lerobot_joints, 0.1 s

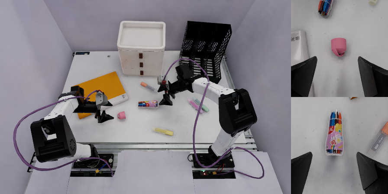R joints 22 103 69 -25 -56 -54, 322 -43 102, -4 87 -49, 100 4 0, 82. L joints 13 82 47 -58 64 93, 238 220 101, 18 -88 -43, -98 -21 1, 76. Camera -117 26 853, 51 1 -86, 0 -100 -2
{"right_j1.pos": 21.5, "right_j2.pos": 102.8, "right_j3.pos": 68.6, "right_j4.pos": -24.7, "right_j5.pos": -55.9, "right_j6.pos": -54.0, "right_grip.pos": 100, "left_j1.pos": 12.9, "left_j2.pos": 82.2, "left_j3.pos": 47.2, "left_j4.pos": -57.6, "left_j5.pos": 64.3, "left_j6.pos": 92.6, "left_grip.pos": 92}

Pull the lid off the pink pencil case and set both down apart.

{"right_j1.pos": 21.5, "right_j2.pos": 103.0, "right_j3.pos": 69.2, "right_j4.pos": -25.6, "right_j5.pos": -56.4, "right_j6.pos": -54.3, "right_grip.pos": 100, "left_j1.pos": 12.9, "left_j2.pos": 82.2, "left_j3.pos": 47.2, "left_j4.pos": -57.6, "left_j5.pos": 64.3, "left_j6.pos": 92.6, "left_grip.pos": 93}
